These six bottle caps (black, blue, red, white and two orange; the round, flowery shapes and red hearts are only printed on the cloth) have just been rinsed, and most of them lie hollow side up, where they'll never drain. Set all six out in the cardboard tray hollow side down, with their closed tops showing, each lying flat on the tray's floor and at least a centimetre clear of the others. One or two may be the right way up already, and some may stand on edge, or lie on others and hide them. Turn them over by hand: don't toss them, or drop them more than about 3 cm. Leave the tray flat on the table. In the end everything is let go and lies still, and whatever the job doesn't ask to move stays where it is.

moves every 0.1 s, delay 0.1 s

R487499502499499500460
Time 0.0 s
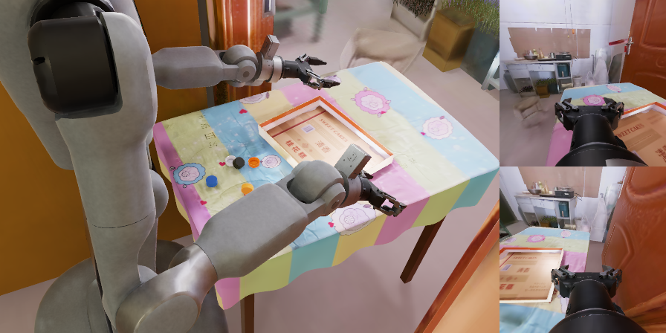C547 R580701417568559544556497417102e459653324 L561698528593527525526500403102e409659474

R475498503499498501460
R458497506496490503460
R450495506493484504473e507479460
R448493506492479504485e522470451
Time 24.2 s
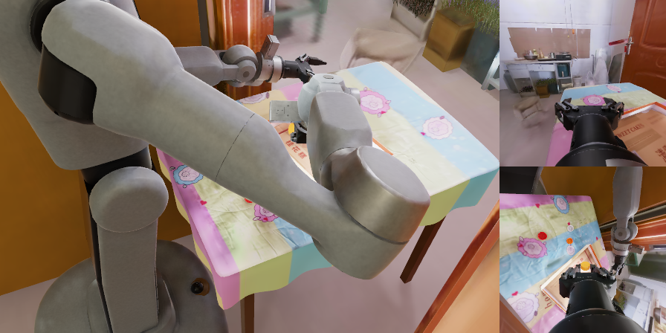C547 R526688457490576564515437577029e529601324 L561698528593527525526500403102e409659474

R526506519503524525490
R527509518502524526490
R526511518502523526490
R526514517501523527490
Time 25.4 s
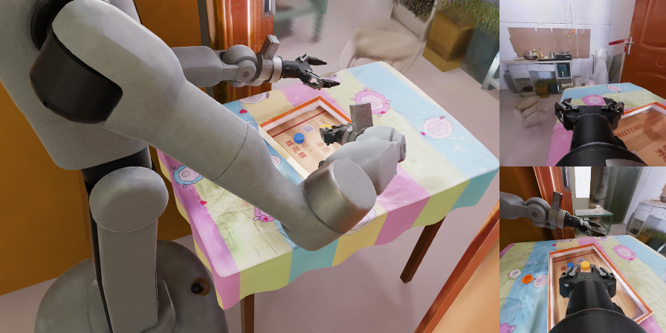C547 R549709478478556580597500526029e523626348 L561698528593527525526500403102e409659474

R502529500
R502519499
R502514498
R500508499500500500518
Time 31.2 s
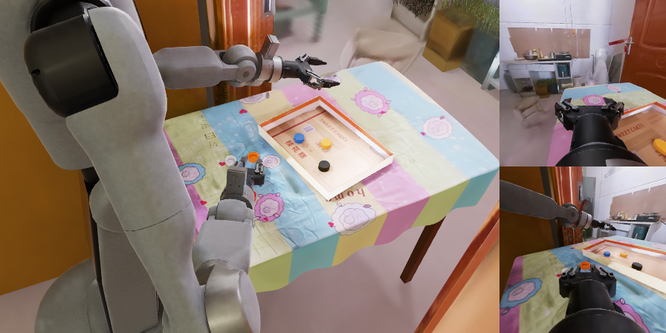C547 R501713460517532593598501482029e485641313 L561698528593527525526500403102e409659474

R501485500
R502493500
R502499500
R502499500
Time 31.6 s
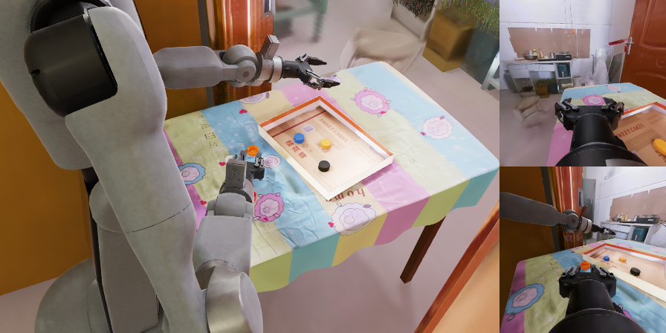C547 R501709460517531593598501482029e486639311 L561698528593527525526500403102e409659474

R502499500
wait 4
R510487504498498493490
R519475508496497486490
R524469511494495476490
R522474511492493469490
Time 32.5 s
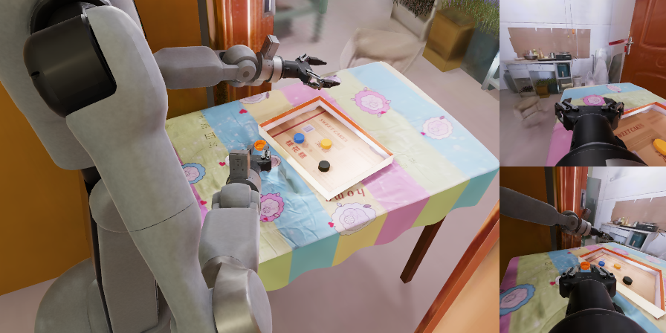C547 R506704461519533592598484486029e489637311 L561698528593527525526500403102e409659474

R521479511491492468490
R521483511490492468490
R522484511489492468490
R522486511488491469490
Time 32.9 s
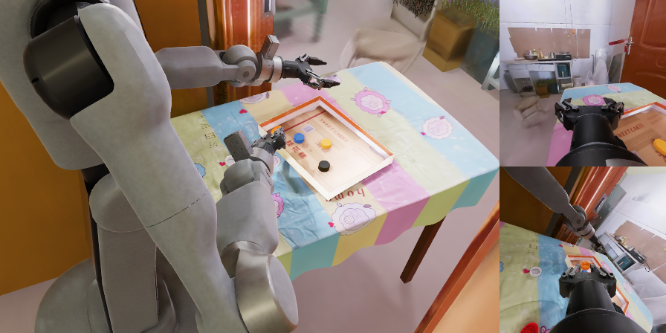C547 R518696466527537589575434504029e499634314 L561698528593527525526500403102e409659474

R522487513488490469490
R523488513488491469490e522492515
R523492512486491469490e522492517
R523494512485490470490
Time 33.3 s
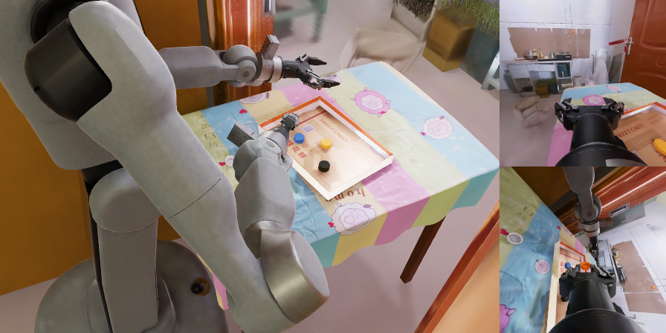C547 R527692470533539586541412524029e507630320 L561698528593527525526500403102e409659474

R525495513485490470490
R527497513485490469490
R526500512484489470490
R526502511483489471490e518490522
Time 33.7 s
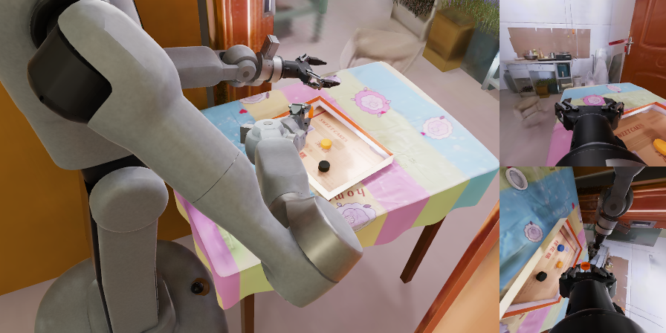C547 R539690475539542582488414549029e519624330 L561698528593527525526500403102e409659474

R527504512483490471490e514493523
R526508512483490472490
R525511512481489472490
R526513510480489472490
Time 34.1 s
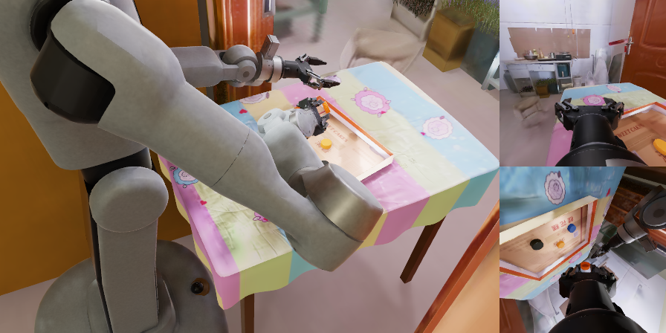C547 R550692480545544578447443563029e526619340 L561698528593527525526500403102e409659474

R524516510481488472490e511491530
R523520509480488472490e508494531
R523531508481491476490
R522535511484491480490
